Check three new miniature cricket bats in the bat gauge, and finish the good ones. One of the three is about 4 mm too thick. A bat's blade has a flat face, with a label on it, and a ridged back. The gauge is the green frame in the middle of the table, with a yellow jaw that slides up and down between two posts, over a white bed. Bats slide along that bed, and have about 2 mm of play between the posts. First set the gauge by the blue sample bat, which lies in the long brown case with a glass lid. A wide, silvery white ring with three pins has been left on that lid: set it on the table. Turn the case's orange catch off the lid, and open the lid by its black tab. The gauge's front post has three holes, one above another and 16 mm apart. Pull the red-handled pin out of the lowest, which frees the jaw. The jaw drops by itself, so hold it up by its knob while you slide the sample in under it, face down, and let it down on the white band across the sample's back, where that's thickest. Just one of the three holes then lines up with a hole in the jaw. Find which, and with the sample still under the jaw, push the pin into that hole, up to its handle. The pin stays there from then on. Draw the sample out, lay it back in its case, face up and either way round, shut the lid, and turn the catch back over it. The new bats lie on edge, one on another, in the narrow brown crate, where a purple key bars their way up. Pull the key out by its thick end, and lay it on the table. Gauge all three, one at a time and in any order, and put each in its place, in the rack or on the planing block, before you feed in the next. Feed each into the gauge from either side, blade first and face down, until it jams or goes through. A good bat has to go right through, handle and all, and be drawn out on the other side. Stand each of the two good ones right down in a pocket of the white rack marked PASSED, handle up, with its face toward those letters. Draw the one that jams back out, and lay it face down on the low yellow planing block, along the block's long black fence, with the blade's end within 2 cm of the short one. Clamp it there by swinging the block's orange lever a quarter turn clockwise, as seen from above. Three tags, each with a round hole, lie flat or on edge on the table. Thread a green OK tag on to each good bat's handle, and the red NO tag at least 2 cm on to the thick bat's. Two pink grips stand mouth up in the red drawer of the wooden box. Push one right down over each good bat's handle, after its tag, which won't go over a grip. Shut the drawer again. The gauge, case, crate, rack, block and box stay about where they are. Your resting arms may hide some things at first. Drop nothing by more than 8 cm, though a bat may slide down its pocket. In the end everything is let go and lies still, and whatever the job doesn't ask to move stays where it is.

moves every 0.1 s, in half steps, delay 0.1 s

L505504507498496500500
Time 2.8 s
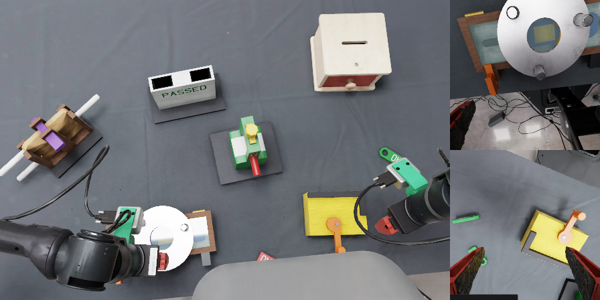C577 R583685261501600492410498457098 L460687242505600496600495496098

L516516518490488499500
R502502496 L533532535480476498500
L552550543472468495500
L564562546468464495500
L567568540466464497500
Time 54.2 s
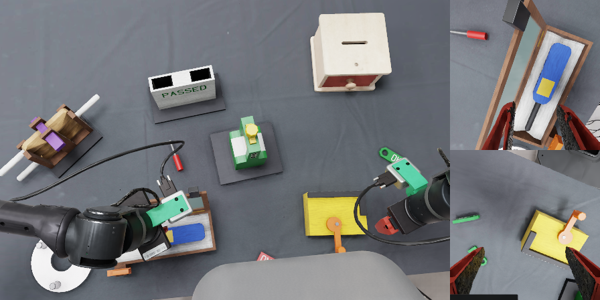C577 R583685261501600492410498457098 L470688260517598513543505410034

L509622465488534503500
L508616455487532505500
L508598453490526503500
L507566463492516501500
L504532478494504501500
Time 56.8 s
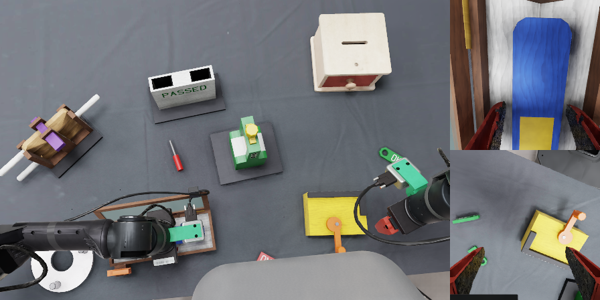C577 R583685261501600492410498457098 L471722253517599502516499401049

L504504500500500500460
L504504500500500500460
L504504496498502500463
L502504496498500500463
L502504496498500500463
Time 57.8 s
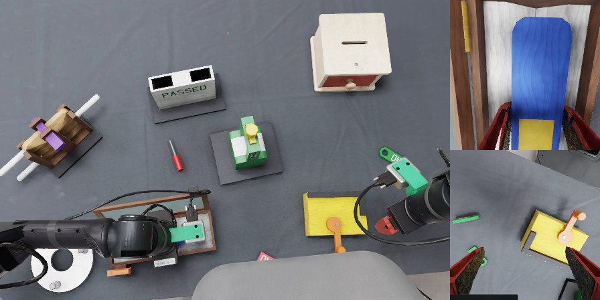C577 R583685261501600492410498457098 L472720252517599500516498401038

L497462508
L495474508
L497486506
L498492502
L498494502
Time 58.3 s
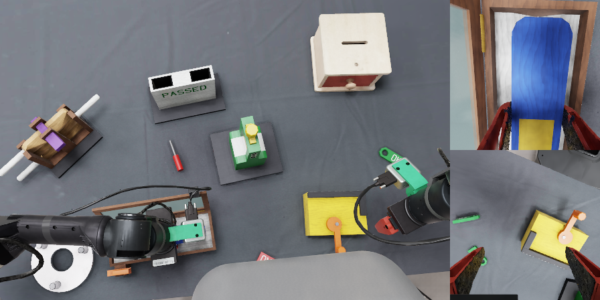C577 R583685261501600492410498457098 L472715253517599501515498401038

L498494502
L498494502
L498494502
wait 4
L510490501500498498490
L536464505497496494490
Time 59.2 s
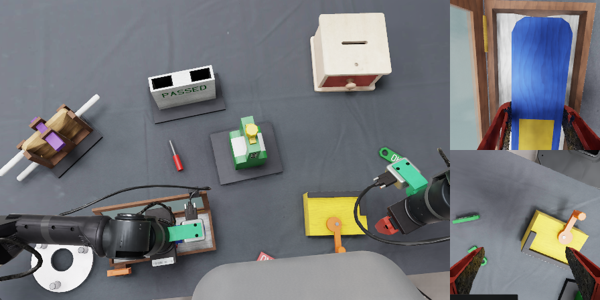C577 R583685261501600492410498457098 L472714253517599502516499401038

L568432506493496487490
L592402504493498485490
L593386493493500491490
L580386481492502499490
L563398474493502505490
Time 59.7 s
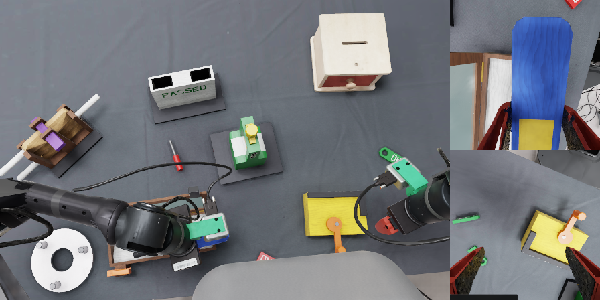C577 R583685261501600492410498457098 L487696250523597492525486404038

L541422472497502508490
L524452480501504506490
L513478493502506502490
L508494499
L504498500
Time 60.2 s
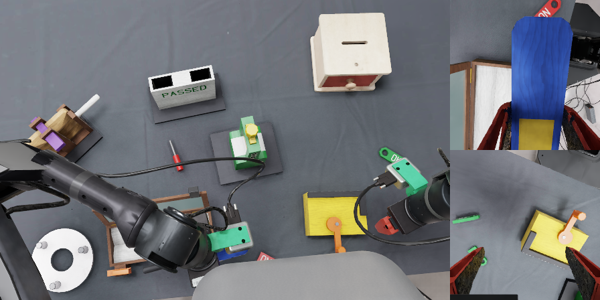C577 R583685261501600492410498457098 L493682245519598489526485405038

L504500500
L504500500
L504500500
L504500498
hold
hold
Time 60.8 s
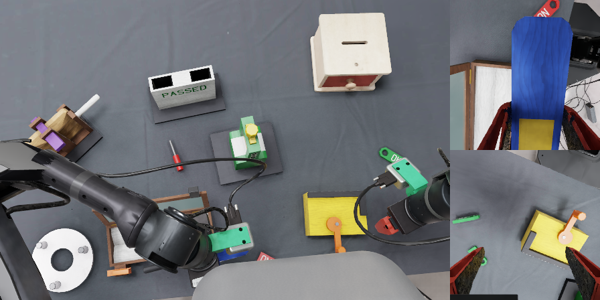C577 R583685261501600492410498457098 L494682245519598489525484404038

L500500500498496502490
L500504500487484505490
L500506500475468510490
L502508500465452513490
L506506499454440516490
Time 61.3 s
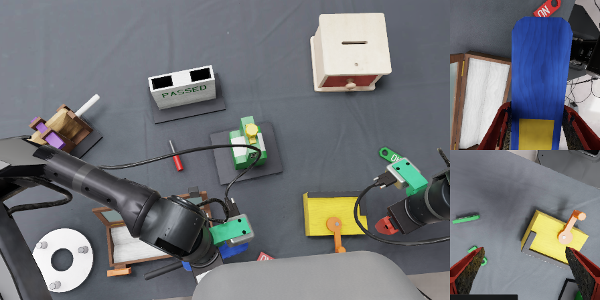C577 R583685261501600492410498457098 L494682245517597481539476411038

L510502501444430521490
L516496505436422524490
L523490510429416526490
L530484521423414527490
L535478533419412527490
